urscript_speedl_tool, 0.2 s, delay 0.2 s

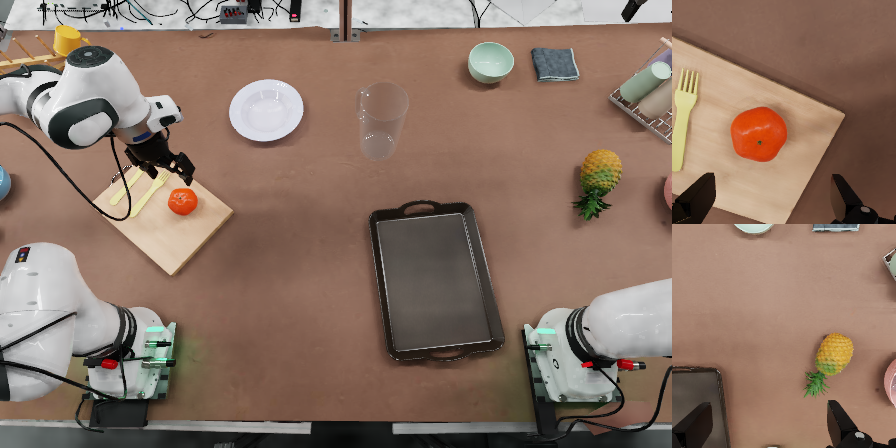R 560 549 607, -1 99 -10, 100 2 8, 89. L -410 858 445, 3 99 -15, 97 -7 -24, 89. Camera 1026, -1 93 36, 100 2 0

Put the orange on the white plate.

speedl(in_tool([0.000, 0.000, 0.000, 0.00, 0.00, 0.00]), a=5) # right
rq_move(1) # right
speedl(in_tool([-0.007, -0.010, 0.025, 0.02, 0.03, 0.11]), a=5) # left
rq_move(0) # left
